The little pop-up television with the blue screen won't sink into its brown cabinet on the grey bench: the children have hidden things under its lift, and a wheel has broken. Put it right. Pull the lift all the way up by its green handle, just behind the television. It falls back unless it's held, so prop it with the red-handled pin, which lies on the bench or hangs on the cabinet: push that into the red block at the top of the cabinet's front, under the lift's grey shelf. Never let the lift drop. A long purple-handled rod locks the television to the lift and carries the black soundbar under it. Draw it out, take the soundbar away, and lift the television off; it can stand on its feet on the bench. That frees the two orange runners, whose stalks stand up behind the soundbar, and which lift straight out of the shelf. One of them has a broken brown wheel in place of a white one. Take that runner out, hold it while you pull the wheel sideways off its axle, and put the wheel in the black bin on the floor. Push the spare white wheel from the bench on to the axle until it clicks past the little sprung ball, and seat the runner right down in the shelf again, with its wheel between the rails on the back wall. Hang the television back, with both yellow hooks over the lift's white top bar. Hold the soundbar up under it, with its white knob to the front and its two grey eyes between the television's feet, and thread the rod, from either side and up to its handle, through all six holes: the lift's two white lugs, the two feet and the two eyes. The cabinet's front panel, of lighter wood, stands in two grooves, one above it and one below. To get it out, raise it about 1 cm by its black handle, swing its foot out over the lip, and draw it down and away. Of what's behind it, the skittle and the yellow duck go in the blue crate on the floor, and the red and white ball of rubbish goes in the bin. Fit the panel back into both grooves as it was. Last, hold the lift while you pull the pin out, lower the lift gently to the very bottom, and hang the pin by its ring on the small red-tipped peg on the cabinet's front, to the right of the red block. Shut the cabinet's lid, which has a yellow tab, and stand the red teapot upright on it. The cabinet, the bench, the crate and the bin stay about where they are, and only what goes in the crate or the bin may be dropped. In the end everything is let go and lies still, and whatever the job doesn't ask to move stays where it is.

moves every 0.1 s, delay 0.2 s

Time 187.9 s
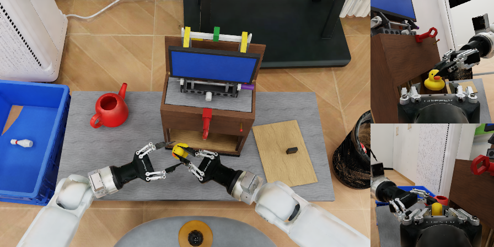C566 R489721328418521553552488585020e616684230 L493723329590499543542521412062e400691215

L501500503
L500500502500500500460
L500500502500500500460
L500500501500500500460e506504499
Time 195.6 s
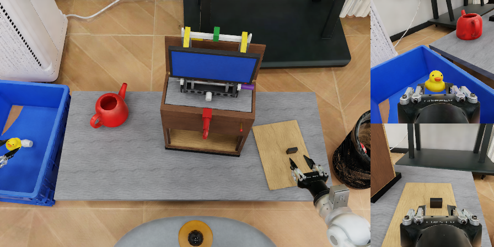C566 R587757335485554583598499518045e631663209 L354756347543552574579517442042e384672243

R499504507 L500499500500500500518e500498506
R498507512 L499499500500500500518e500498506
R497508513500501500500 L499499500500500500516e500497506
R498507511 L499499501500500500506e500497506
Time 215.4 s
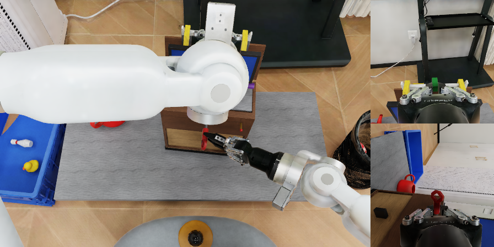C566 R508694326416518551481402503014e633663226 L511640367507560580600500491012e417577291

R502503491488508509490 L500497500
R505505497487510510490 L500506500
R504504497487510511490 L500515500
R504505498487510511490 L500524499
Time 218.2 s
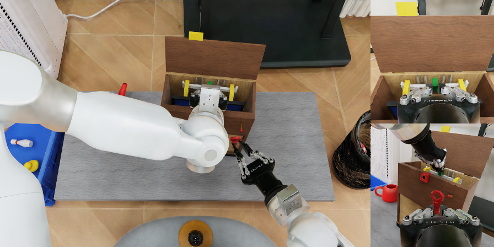C566 R530705327459537584587488547014e620675197 L511696367507560580600500491012e425606304

R508503503492507506490 L501502500
R506501502495505504490 L501502500
R502499501 L501502500
L501502500
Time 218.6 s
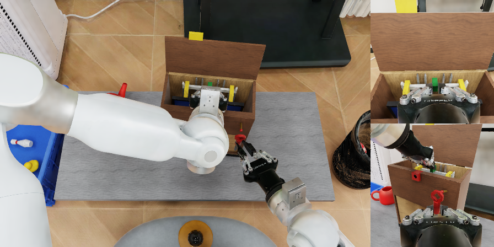C566 R532706328463542583591501541014e616677195 L511697367507559580600500491012e425608305

L501502500
L501502500
L501502500
L501502500
L501502500
L501502500
L501502500
R501501501 L501502499500500500516
R501501503500502499490 L501502499500500500516
R501500504 L499488494500501500514
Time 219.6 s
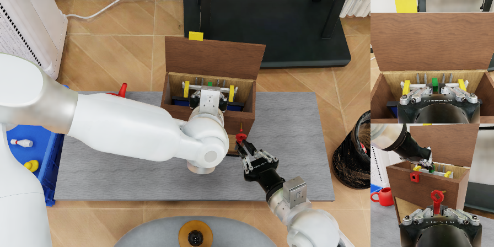C566 R532706328463542583591501540014e615678195 L511697367507559580600500492013e425607304

R498498503500502499490 L497473490500500500505
R499499504 L487470493501503504500
R497497504500502499490e504501512 L478477497501508508500
R499498504e506500513 L467487501501509510500e467483482
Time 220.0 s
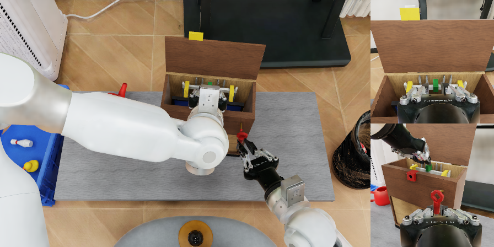C566 R532706329467543584593500537014e614680196 L509690364507560580599502489026e421604302

R497498502500501499490 L465490503502509511500e466487481
R499499503 L463494503501509511500
R498498503500501500490e504500510 L464493504501509511500
R499498503e507497512 L462492504501509512500
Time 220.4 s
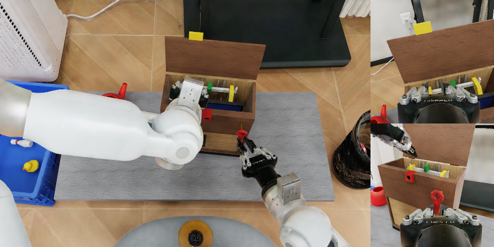C566 R533706331470544584594498534014e615681199 L496686365510560580595518475026e409597295

R499499503 L463493504501509512500
R499500503 L463495505501509512500e471494475
R500501503 L463499505500510512500e471498475
R499500503e507496511 L463504505499510512500
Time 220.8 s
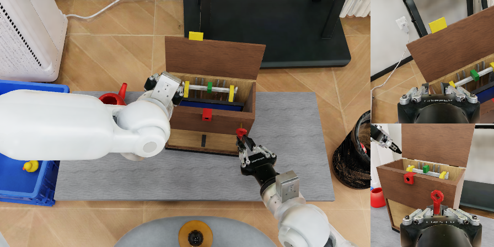C566 R533706332471544585594498533014e616680202 L482683368510560579586535462026e398592286

R499500503e509495513 L463506506499509513500
R500500503 L463510508499509512500
R500501503 L465514509499510511500
R500501503 L466519509498510512500
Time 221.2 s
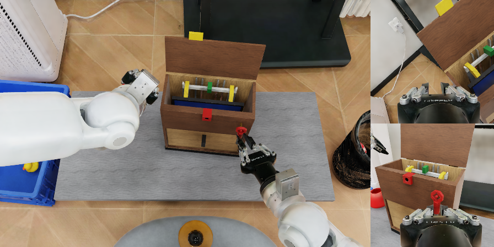C566 R533706333471544585594498534014e618679204 L470686370513563576571548449026e390590278

R499501503e507496511 L469522509497509512500
R499501503e508495512 L472524510497508511500
R500501503 L474526509497508510500
R500501502 L476528509497508510500
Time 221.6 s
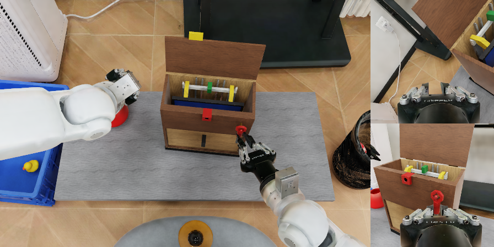C566 R533706334471544585594499533014e619679206 L458696373513568572554556437026e389589276

R500501502 L477531508496508510500
R500501503e505496510 L479531508496508510500
R500501503e506496511 L478530509496508509500
R500501502 L479531508496508509500
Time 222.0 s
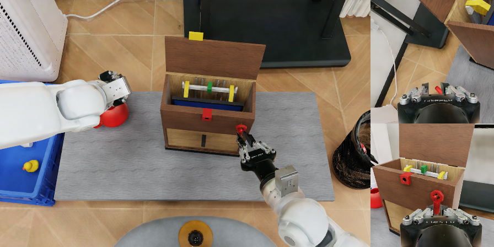C566 R533707335470544585594499533014e620678208 L451708376512573567537559428026e393589280

R500502501 L477531509497508510500
R500502502 L479531508496508510500
R500502502e504497508 L478531508496508510500
R499501501e505496509 L480527509497508509500e509513513
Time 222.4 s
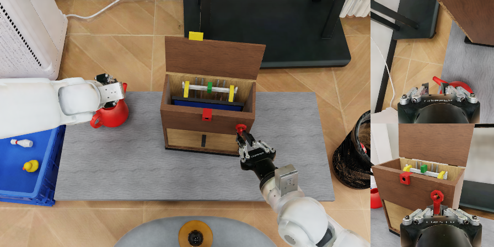C566 R533707335471544585594498533014e621677210 L443720379510579561519559421026e398591285

R500502501 L482524507497506508500e506514510
L487518506498504505500
L495509504499503503500
L494509502499503503500
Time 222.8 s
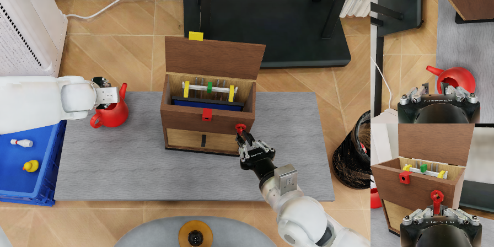C566 R533708336471544585594498533014e622676211 L437730382507582557505557418026e402595290

R500501500 L495509503499503503500
Re504497506 L493510502499502503500
Re504496507 L495508502499502502500
L496507501499502502500
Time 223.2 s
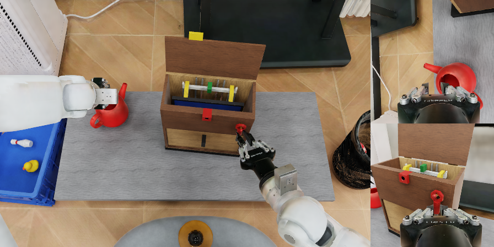C566 R533708336470544585594499534014e623676212 L435734383506583556499556417026e404596292

L496506502500502502500
R500501500 L496506502500502502500
L495507502499502502500
L498504501
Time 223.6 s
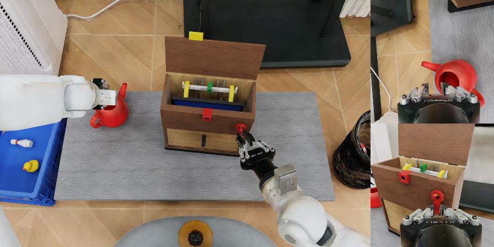C566 R533708336470544585594498534014e624675213 L433736383505583555496555417026e405598293

hold
hold
hold
hold
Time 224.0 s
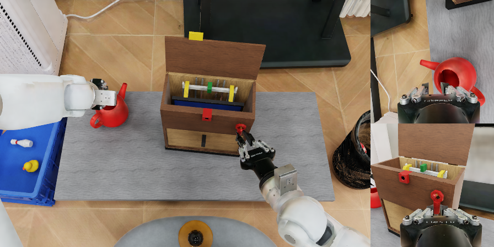C566 R533708336470544585594498534014e624675213 L432737383505584554494554416026e406598294

R500501500499500499514
R500501500499500499508
R504494487500500500506
R509486475
R508482475497495502500
R506479482494490505500
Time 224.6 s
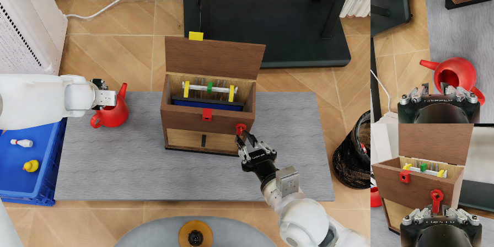C566 R535706331471544585594498533022e628669212 L432737383505584554494554416026e406598294

R507473493495487506500
R506474497494484507500
R506471503495484506500
R507471508495484504500
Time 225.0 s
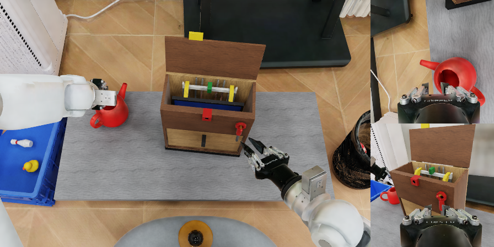C566 R534697325449548572585514551022e638648213 L432737383505584554494554416026e406598294

R500464517496483501500
R497457527498484499500
R490447539502487498500
R486446544504489497500
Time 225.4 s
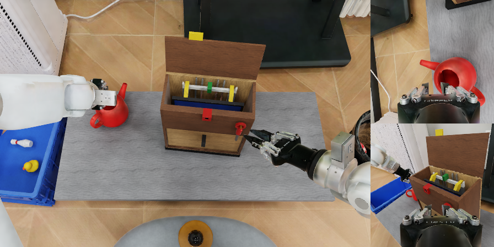C566 R534685329432552552569523569022e642636223 L432737383505584554494554416026e406598294

R482447544505489497500e490509564
R482452544505490496500e497467567
R486465539503490494500e497454561
R487468539503489494500e492456559
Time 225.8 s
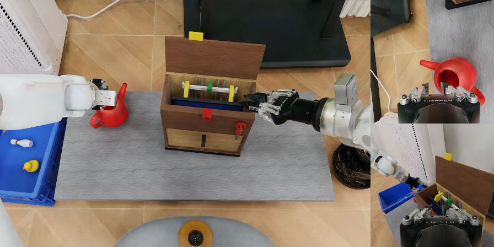C566 R528669343426553543559518579022e638645241 L432737383505584554494554416026e406598294

R485472539502488494500e485461558
R486477538501488494500
R486484536500487495500
R485489535499486496500
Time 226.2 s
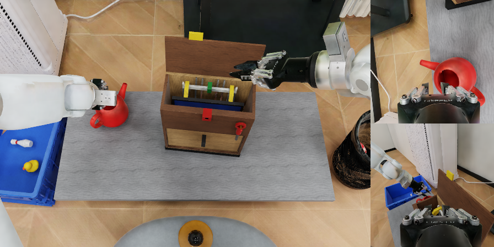C566 R521659356424557530544513589022e633632263 L432737383505584554494554416026e406598294

R484492536497486497500e463473552
R484494536496486497500e456468552
R486497537497486495500
R485498533498487496500
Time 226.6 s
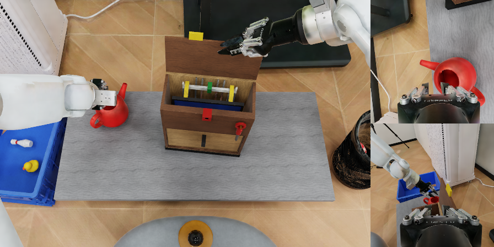C566 R514656368421561509523516596022e619624283 L432737383505584554494554416026e406598294

R489498524498492498500
R490504514
R489508508e490492506
R487509502e493492504
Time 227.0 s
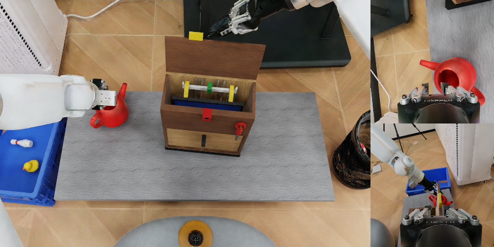C566 R510656377423564497511518598022e603617297 L432737383505584554494554416026e406598294

R490508501
R493503501
R493502500
R493504500
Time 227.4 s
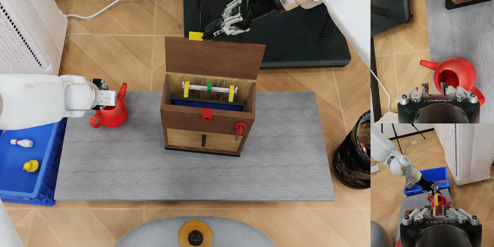C566 R506659378423564497511518598022e601616298 L432737383505584554494554416026e406598294

R492505499e496494502
R491504499e496492502
R494504499
R495501499
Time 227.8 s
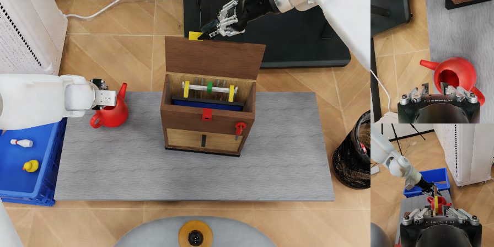C566 R503661378423564497511518598022e600615299 L432737383505584554494554416026e406598294

R497500499
R497500499500500499485
R497500499500500499485
R497499499500499500490
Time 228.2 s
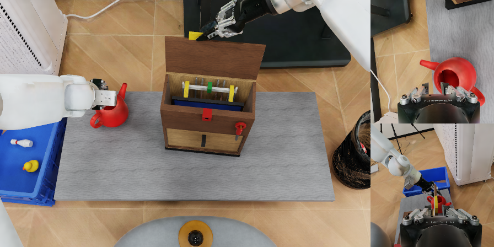C566 R503662378423564497511518598017e599614299 L432737383505584554494554416026e406598294

Re499493500
Re499493500
hold
hold
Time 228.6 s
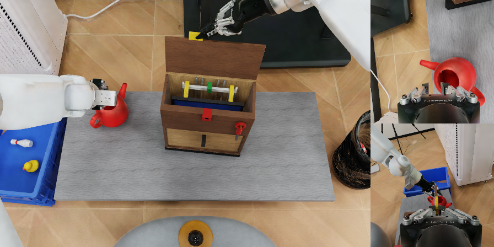C566 R502662378423564497511518598006e599613299 L432737383505584554494554416026e406598294

hold
hold
R500499496504500500500 L500503502
R499499491508500499500 L500505503
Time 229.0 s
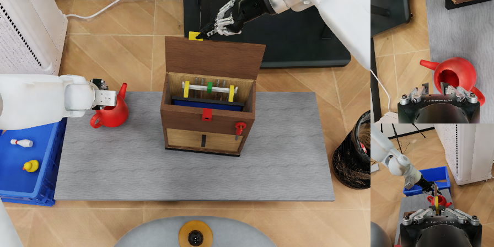C566 R502662378424564497511518598006e600613298 L432737383505584554494554416026e406599294

R499499484512499499500 L500507504
R498499479515499498500 L501507505
R498500475517499498500 L501507505
R498502473519499498500 L500507505
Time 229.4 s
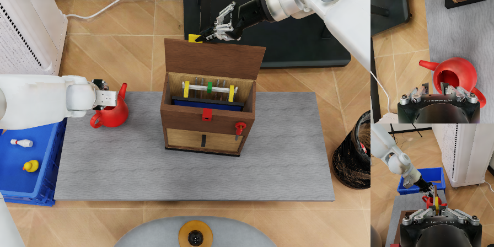C566 R502661374425565508512501599007e608612293 L433740384505584554494554416026e407600295

R498504473519499498500 L500506505
R498505473518499498500 L500506505
R498508473518499498500 L501506505
R498509474518499498500 L500506504
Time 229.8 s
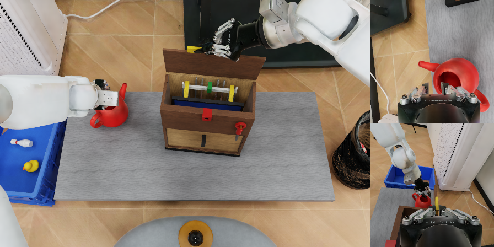C566 R501662366427563527511473596007e620613283 L433742386505584554494554416026e408603296

R497511474517499498500 L500505504
R498513475517499498500 L500505504
R498515476518499498500 L501506503
R498517476517499499500 L501506503
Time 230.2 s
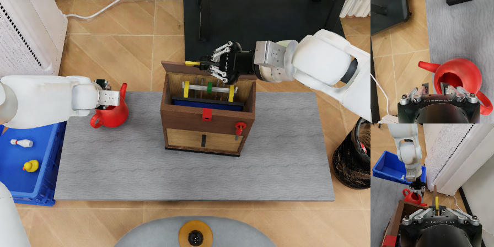C566 R500664358429555543510447584007e627617275 L433744388505584554494554416026e409605297

R498519477517499499500e510518485 L500505503
R498521478517499498500e508519487 L500504503
R498523480516499498500 L499503502
R498524481516500498500 L500503502
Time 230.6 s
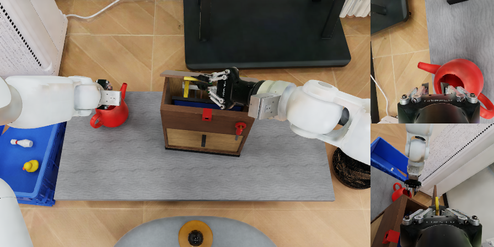C566 R499669352430543557508425565007e631622269 L433746389505584554494554416026e410607298

R499526483516500498500 L500503502
R499527484516500498500 L500504502
R500527486516500498500 L500503502
R500528488516500498500 L500502502
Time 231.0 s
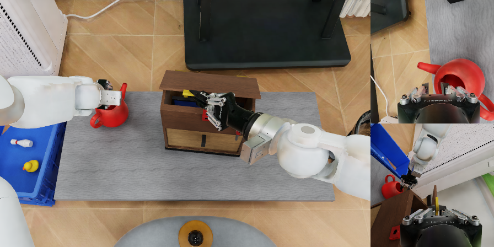C566 R499675346431527567505410542007e632628267 L433747389505584554494554416026e411608299

R500528491514500498500
R501525493512500498500e495522502
R501521496510500498500e495520500
R501513498504500499500
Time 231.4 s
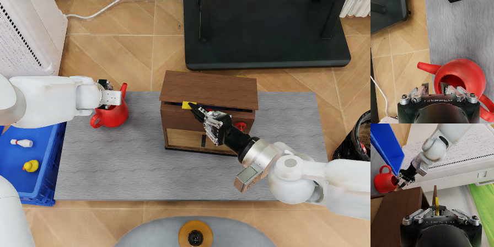C566 R498683343431513571503402520007e630635268 L433748390505584554494554416026e411609299

R501511499503500499500
R501509500506500499500
R501511499506501499500 L500501500
R501509500505501499500
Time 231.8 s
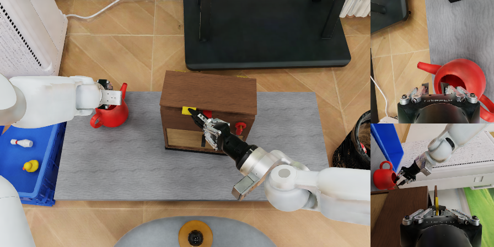C566 R498687342431507572502401511006e628639269 L433748390505584554494554416026e411609299

R501509500505500499500
R501509500505500499500
R501508500504500499500
R501505500e500507496 L500500500500500500473
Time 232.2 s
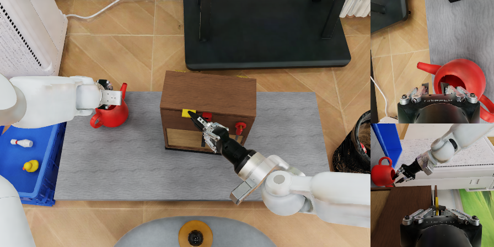C566 R498689342431502573501400504006e627642270 L433748390505584554494554416026e411609299

R502503500e501506495 L500500500500500500473
R502501500 L500499501501500500482
R502501500 L500499501500500500485
R502501500 L500500501500500500485
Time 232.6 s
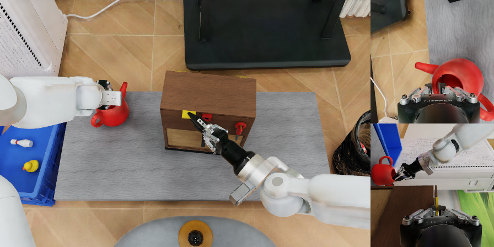C566 R498690342431501573500400502006e627644270 L434748389505584554494554416015e411609299

R502501500 L499499501500500500485
R502501500
R501501501
R501501501
